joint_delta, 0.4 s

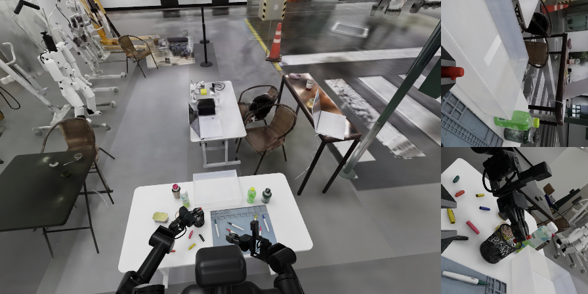R joints 15 -25 3 -130 -52 53 17, 356 -57 191, 47 81 -34, 58 -58 -58, 25. L joints -17 33 -33 -84 30 7 -21, 553 123 131, 67 -67 -30, -70 -71 1, 12. Camera -85 -9 1349, 70 -2 -71, -4 -100 -2

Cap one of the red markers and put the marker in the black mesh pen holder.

R492497499501493514496501 L500500500500500500500517
